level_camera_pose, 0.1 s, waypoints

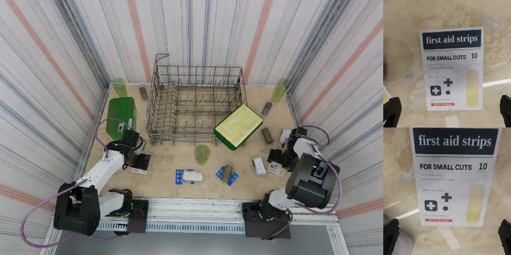R 416 913 360, 0 100 2, 90 1 -44, 90. L -258 898 374, 2 97 24, 98 4 -21, 90. Camera 952, 0 84 54, 100 0 0
R604728340500600502590501456090 L435725343502597524598504479090

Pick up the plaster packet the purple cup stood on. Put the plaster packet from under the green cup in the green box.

R604728340500600502589500455091 L435728340505598519598500478091
